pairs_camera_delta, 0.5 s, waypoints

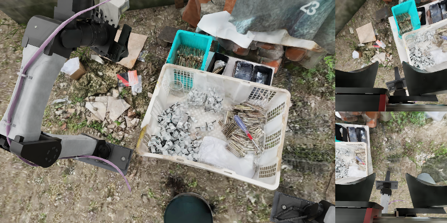R 533 14 503, 24 -27 93, 95 25 -18, 87. L -150 -192 697, 42 -26 87, 80 55 -23, 69. Camera 1196, -13 -22 -97

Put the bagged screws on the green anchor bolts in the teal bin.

L: position x=+190 y=-37 z=+69 rotation rx=+9.1 ry=+12.8 rz=+33.8
